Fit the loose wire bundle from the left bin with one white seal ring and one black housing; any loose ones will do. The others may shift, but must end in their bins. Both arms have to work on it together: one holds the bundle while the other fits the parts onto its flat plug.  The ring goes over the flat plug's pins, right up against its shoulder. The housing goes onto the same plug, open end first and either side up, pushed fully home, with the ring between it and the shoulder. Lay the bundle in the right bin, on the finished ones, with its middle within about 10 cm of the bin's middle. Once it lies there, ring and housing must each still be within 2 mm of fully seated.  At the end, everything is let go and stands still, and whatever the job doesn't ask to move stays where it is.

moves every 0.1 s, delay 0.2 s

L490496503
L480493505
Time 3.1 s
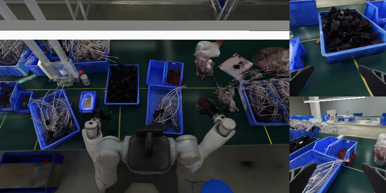C562 R601754382459526587591502542083e578777281 L425787376518559579597501477082e441774257

L461487510500498502494
L449483513499498502494
L443481513499498502492
L441482511499498502495
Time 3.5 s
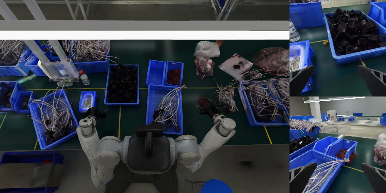C562 R601754382459526587591502542083e578777281 L414783380517559579597502478079e433773261

L442485504498497501494
L442488497498495501495
L443493487494492500493
L443495481491489498495
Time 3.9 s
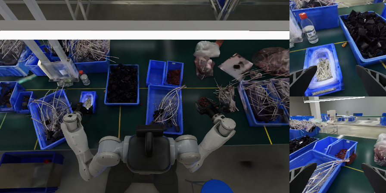C562 R601754382459526587591502542083e578777281 L390776383512561578598505481070e417768269

L444498473491488498494
L445501468491488498500
L445502466490487498494
L445501465490487498495
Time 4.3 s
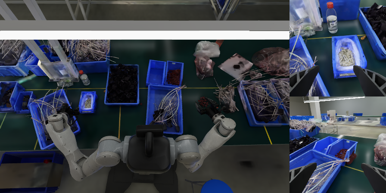C562 R601754382459526587591502542083e578777281 L363774372501571570600501498061e406759269

L445504467490488498493
L445507468490488498495
L445515473491488497500
L446522477491487497500
